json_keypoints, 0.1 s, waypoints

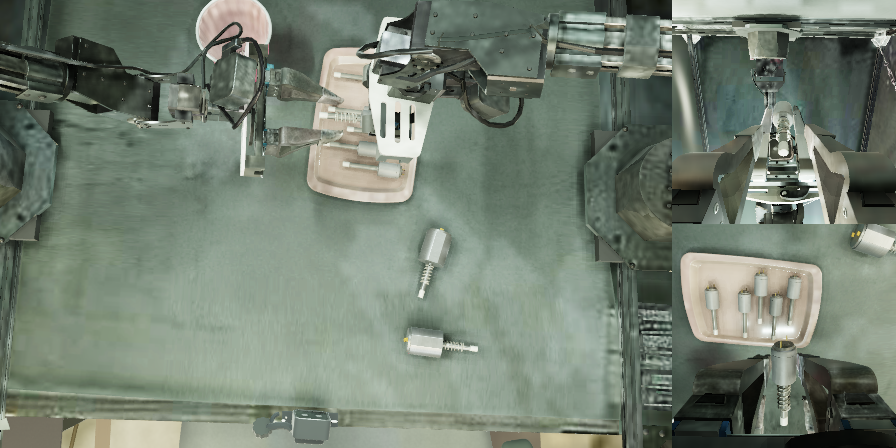R 44 -67 176, -1 14 -99, -100 0 1, 21. L 45 -18 177, 1 -99 -14, 100 1 -1, 34. Camera -225 -29 930, 19 0 -98, 4 -100 0
{"right": {"points": [45.3, -83.6, 294.5, 64.7, -67.3, 175.4, 23.8, -67.3, 175.8]}, "left": {"points": [44.0, 100.7, 194.2, 71.7, -17.9, 177.1, 18.0, -18.3, 177.7]}}

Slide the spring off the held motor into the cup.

{"right": {"points": [44.5, -84.2, 295.2, 58.4, -67.0, 176.3, 29.8, -67.1, 176.4]}, "left": {"points": [43.9, 89.9, 193.5, 72.0, -28.5, 175.8, 18.0, -29.0, 176.2]}}
